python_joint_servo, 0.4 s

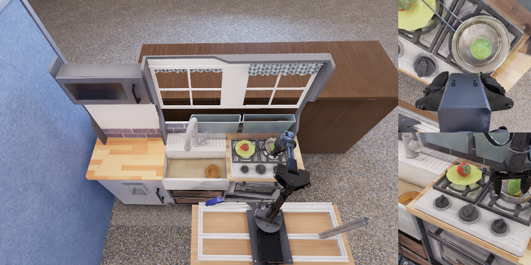R joints -16 9 19 0 61 -50, 301 -80 80, 0 0 -100, 56 -83 0, 51. Camera -212 242 1057, 53 5 -84, 4 -100 -3
arm.servo_j([-0.285, 0.159, 0.326, 0.008, 1.065, -0.873])
arm.gripper.move(0.051)

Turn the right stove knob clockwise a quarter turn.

arm.servo_j([-0.356, 0.068, 0.580, 0.014, 0.905, -0.911])
arm.gripper.move(0.052)
